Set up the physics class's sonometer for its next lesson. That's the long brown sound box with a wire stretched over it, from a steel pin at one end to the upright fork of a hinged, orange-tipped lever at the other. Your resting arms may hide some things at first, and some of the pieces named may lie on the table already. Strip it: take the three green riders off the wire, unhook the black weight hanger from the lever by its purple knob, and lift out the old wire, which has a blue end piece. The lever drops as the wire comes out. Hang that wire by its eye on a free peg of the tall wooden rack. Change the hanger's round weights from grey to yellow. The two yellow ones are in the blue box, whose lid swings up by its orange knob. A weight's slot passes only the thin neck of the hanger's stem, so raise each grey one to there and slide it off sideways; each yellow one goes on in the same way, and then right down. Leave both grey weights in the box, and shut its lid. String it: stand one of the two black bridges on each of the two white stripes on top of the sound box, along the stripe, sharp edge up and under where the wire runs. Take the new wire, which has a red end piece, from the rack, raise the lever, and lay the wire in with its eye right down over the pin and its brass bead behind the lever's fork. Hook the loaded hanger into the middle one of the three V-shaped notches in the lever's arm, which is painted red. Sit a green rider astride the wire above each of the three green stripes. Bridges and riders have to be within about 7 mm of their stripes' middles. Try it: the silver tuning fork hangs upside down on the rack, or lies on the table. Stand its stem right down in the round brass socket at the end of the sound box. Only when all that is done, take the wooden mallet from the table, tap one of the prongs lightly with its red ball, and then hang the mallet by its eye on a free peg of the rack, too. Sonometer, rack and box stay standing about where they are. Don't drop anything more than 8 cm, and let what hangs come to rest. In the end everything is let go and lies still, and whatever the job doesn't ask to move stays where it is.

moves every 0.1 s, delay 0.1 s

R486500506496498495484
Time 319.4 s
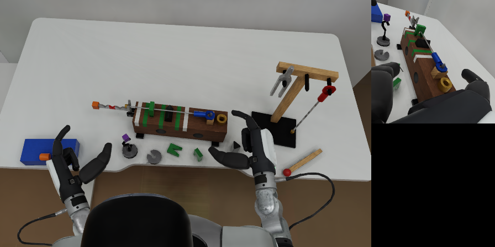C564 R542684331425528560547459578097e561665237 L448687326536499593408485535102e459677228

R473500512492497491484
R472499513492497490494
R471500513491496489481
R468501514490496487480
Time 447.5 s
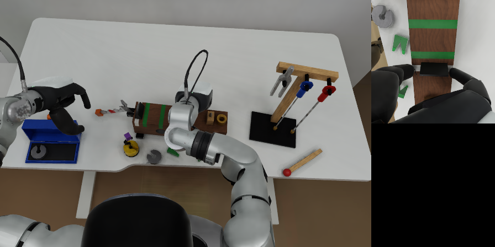C564 R515695351500600500509500600053e539647297 L446679338535594495511501599055e423628269

R500487500
R501480499
R503476499
R515478496504495495484
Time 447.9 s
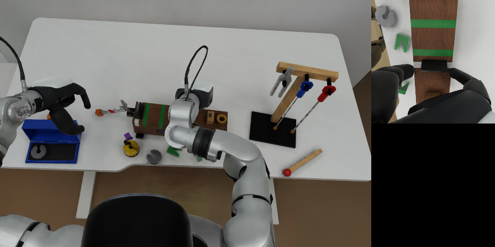C564 R516690351501600500509500600053e542643298 L446679338535594495511501599055e423628269

R525481493507490489484
R530484491509486485480
R533486491509486485488e537499486
R530488489509484485500e537503481
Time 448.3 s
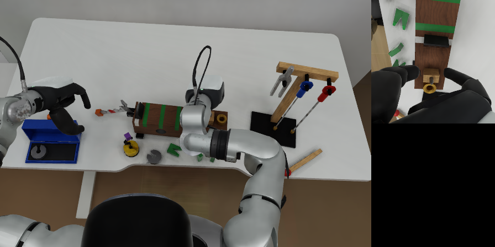C564 R527685348515598509496492600031e552639296 L446679338535594495511501599055e423628269

R533483493511484485500
R530481494511483485500
R532483494511484485500
R531484493511484486500
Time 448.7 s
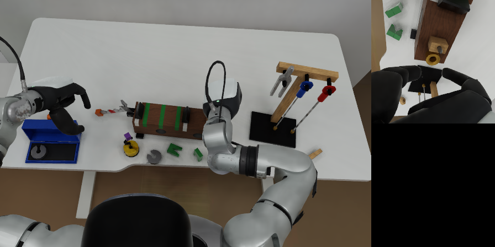C564 R541681345531592523476484596031e565638287 L446679338535594495511501599055e423628269

R529484492511484486500
R528484493511483486500
R528484493510483486500
R531484493510484486500
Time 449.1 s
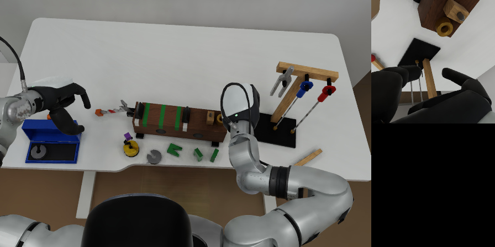C564 R555677342541582540455480587030e576632274 L446679338535594495511501599055e423628269

R528487492509484486500
R532485493510485486500
R533484494510485486500
R536488493509486486500
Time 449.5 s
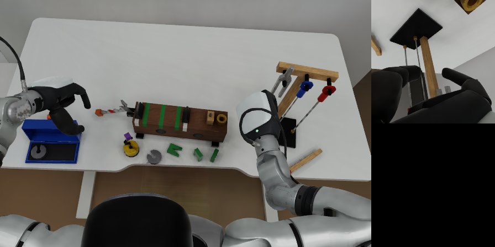C564 R565673339545568558436479574030e580623263 L446679338535594495511501599055e423628269

R538486494510486486500
R540487496509488486500
R543488498508490485500
R543488500508490485500
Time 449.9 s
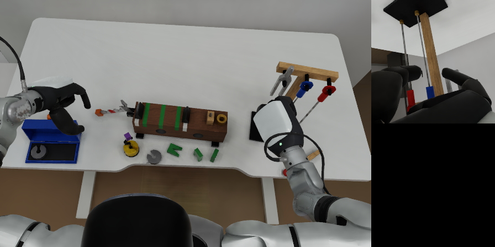C564 R575668338541553574420483557030e580618258 L446679338535594495511501599055e423628269

R545487501508491485500
R534491500505496491500
R533491500505497492500
R531491500505497492500
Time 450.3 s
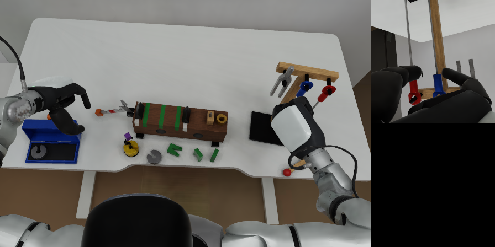C564 R584666339536542583411489545030e580620259 L446679338535594495511501599055e423628269

R534491501505497491500
R528491500503500493500
R526491500504501495500
R523489501504501496500
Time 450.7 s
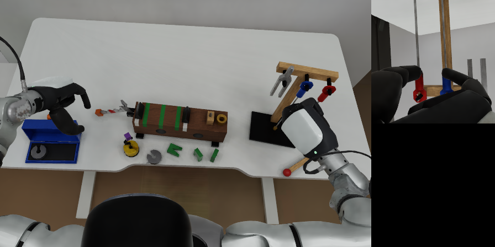C564 R589666339533537587408495538030e581623260 L446679338535594495511501599055e423628269

R525487502505501495500
R523488501504501495500
R521488501505501496500
R522487501505502496500
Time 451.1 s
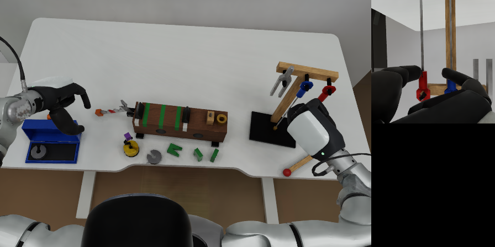C564 R593665339531533589406498533030e581626261 L446679338535594495511501599055e423628269

R521487501505502497500
R521486501505503497500
R517487501504503498500
R515487501504504499500
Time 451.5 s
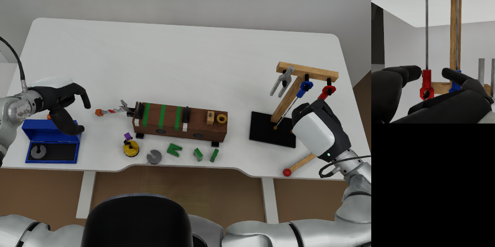C564 R596665340530531590405500531030e581628262 L446679338535594495511501599055e423628269

R513488501503504500500
R512489501503505500500
R512489501503505500500e501501495
R512489500504505499500e501501495
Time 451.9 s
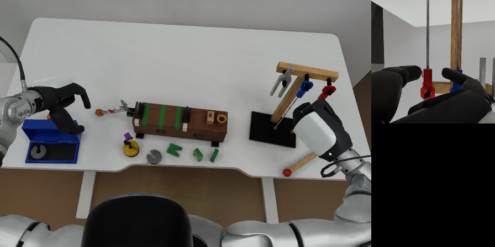C564 R596664340530531590405499532030e581628262 L446679338535594495511501599055e423628269

R509488501504503498500
R504493501
R505499498
R504500499
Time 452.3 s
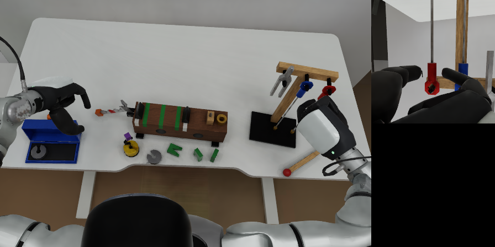C564 R598662340532528590406500534030e581628261 L446679338535594495511501599055e423628269

R503499499
hold
hold
hold
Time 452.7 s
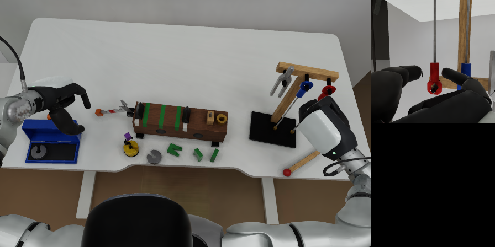C564 R599661340533527590406500535030e581628261 L446679338535594495511501599056e423628269

hold
hold
R502501506
R503500510
R503501512
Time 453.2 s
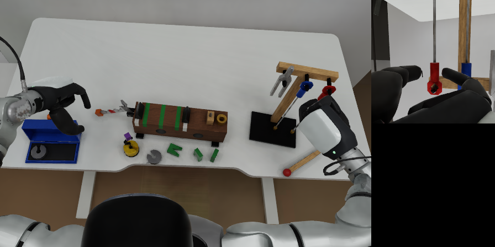C564 R599661342534527590406499535030e581629262 L446679338535594495511501599056e423628269

R502502509
R501503508
R501503508
R500503509
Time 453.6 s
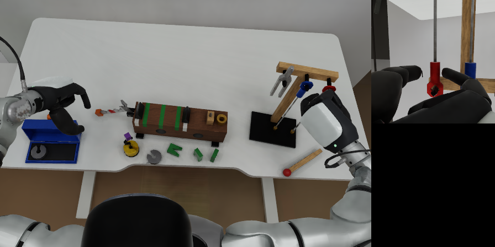C564 R601661345534527590407499536030e580631264 L446679338535594495511501599056e423628269

R500503508
R499503506
R499503503
R498503502499498500493
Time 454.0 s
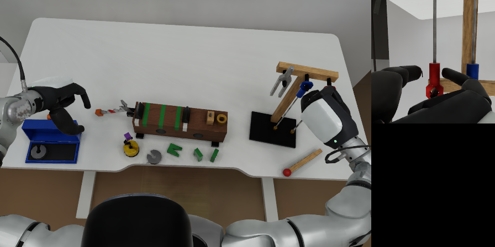C564 R601661347534527590407500536030e579633267 L446679338535594495511501599056e423628269

R497502502499498500493
R497502501
R497502501
R497501501
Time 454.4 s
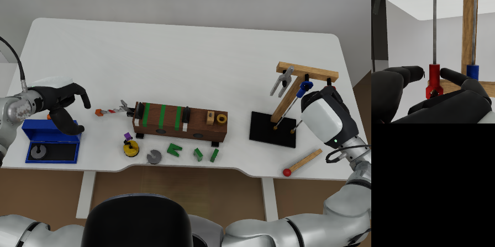C564 R601661347533528590406500535024e579634267 L446679338535594495511501599056e423628269

hold
R498501501500499500478
R499500501500500500478
R500500500500500500489
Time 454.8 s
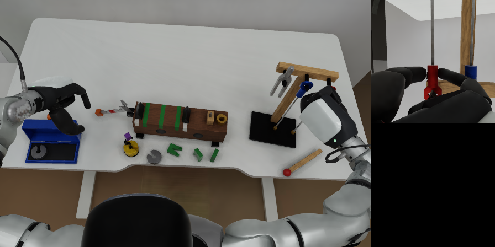C564 R601662347533528590406500534016e579634267 L446679338535594495511501599056e423628269

R500500500500500500489
R500500500500500500489
hold
hold
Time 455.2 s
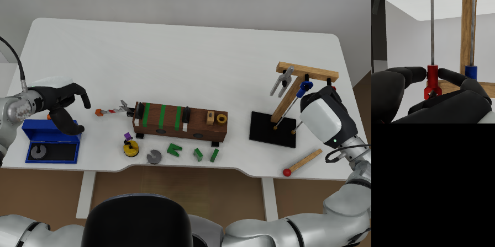C564 R601662347533528590406500534016e579634267 L446679338535594495511501599056e423629270

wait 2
R499499500 L500512509500495501483
R499498500 L501523519499490501483
R499497500 L499528522498487502491
R499498497 L497529523498486502500
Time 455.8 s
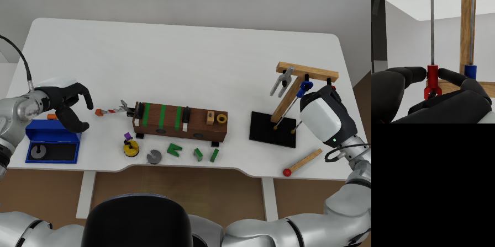C564 R600661348533528590406500535016e579633267 L448685343535593496504503600044e425631273

R499498494 L492530525498485503500
R499497494 L497528524498487503500
R498497494 L492528525498486503500
R498497493 L492530525498485503500
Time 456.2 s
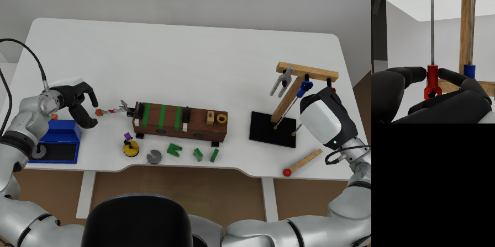C564 R600661346533529590406501534016e580631265 L449695351534594499488506599044e430636281

R499497492 L494529523498487503500
R498497491 L492516514499491503500
R498497490 L491506506500495502500
R497496489 L492501502
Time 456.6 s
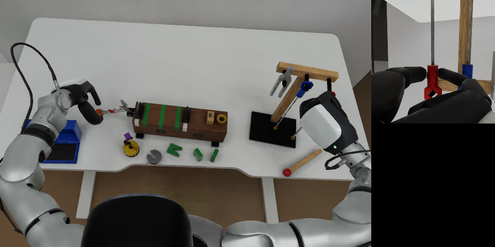C564 R599662342532530590406501534016e581629262 L448702357533594501477508597044e436640287

R497494491 L497500501
R488497493497501505490 L498500501
R479502495491502510490
R470509495486501515490 L498500500
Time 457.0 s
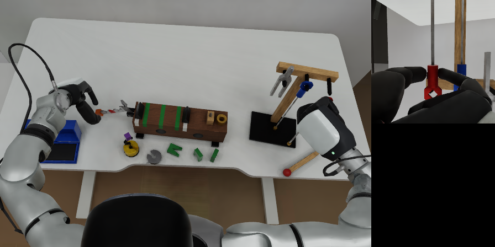C564 R595661339532534588406498534016e581624260 L447702357533594501476507597044e436640287

R467515495484502516490
R465515496484501517490
R464514496484501516490
R465512497484501516490
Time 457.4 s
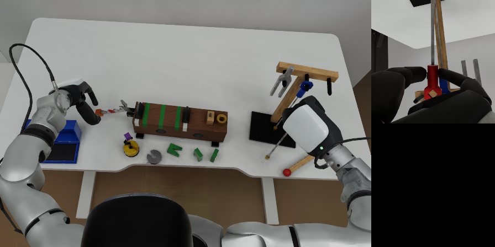C564 R584666336525557578408489538016e579616258 L447702357532595501476507597044e436640287

R464512497484501516490
R465511498485501516490
R465510498485501516490
R464510498485501516490
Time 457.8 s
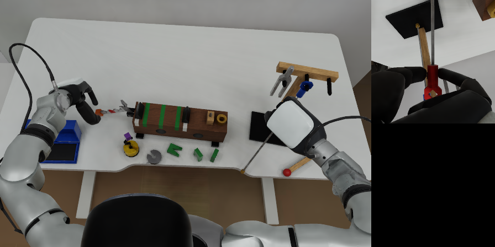C564 R572671335515575564412481542016e578613257 L447702357532595501476507597044e436640287

R464509498485501516490
R464509498485501516490
R462510498485500517490
R462510498485500517490
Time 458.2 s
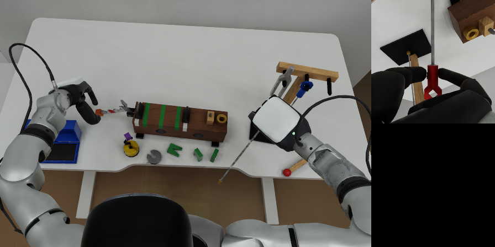C564 R561676333502588548416475549016e579614259 L447702357532595501476507597044e436640287

R461509498485500517490
R465507500485501516490
R464506501485501516490
R470504505487507513490
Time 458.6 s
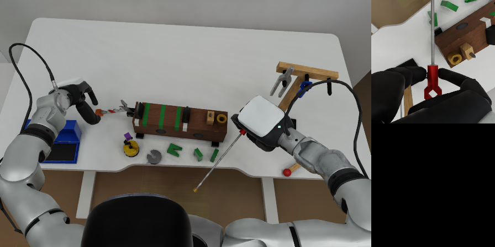C564 R550681331486595529422472556016e579618262 L447702357532595501476507597044e436640287

R477500509489513508490e501511504
R480498511489516506490e501510504
R479497513489517505490
R480492518491517505490
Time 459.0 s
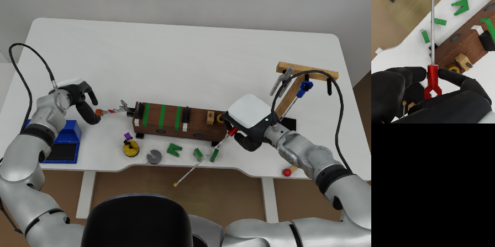C564 R544683334485597517435478573016e580622265 L447702357532595501476507597044e436640287

R480497515489517505490
R482496515489517504490
R482496514489517504490
R483496514490517504490
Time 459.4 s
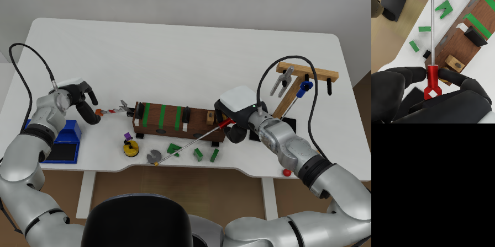C564 R538683338483598505454488588016e578627271 L447702357532595501476507597044e436640287

R487497515490518503490
R486497515490517502490
R486498514490518502490
R487498514490518502490
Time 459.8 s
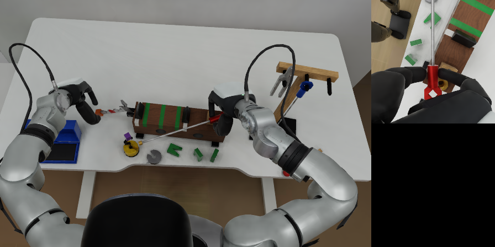C564 R532684342479598493473501596016e573631281 L447702357532595501476507597044e436640287

R489499515490518502490
R490497515491517502490
R490498513492514502490
R492497511494512501490
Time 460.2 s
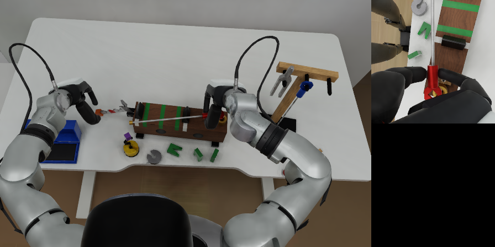C564 R528685345475595484494515599016e565632289 L447702357532595501476507597044e436640287

R494496509498507501490
R494495509499505501490
R491494510499505501490
R490493511498506501490
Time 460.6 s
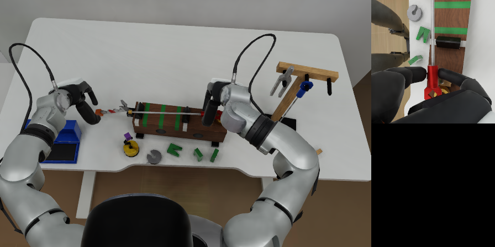C564 R527686346471594481504521598016e560632293 L447702357532595501476507597044e436640287

R491494511497507501490
R492494509498505500490
R495494507
R496494505
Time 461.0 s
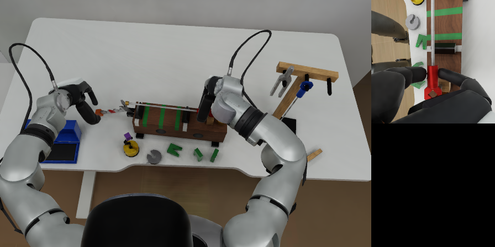C564 R525686348469592478512527596016e556632296 L447702357532595501476507597043e436640287

R496494505503498499490
R495493506503497499490
R495493505503497499490
R497494505503498499490
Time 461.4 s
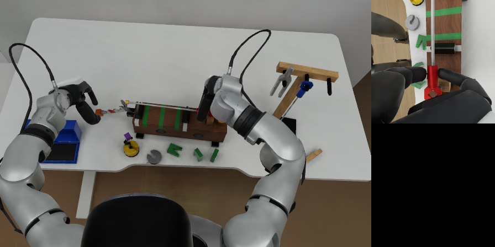C564 R525686348469592478511527596016e555631296 L447702357532595501476507597043e436640287

R499496504503499499490
R499497503
R499497502
R499498502
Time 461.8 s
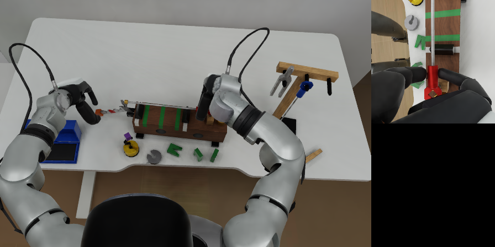C564 R525685349470593479510525596016e555631297 L447702357532595501476507597043e436640287

hold
hold
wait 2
L502508501
L504516501
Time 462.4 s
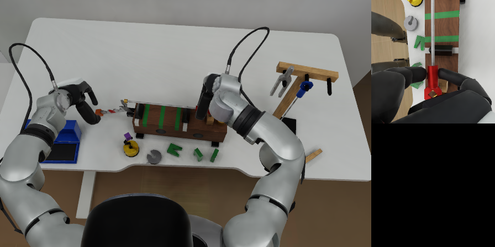C564 R524685349470593480510524596016e555631297 L447703357532595501476507597043e436641287

L506520500
L504519500
L503512499500500501484
L500507499500500501484
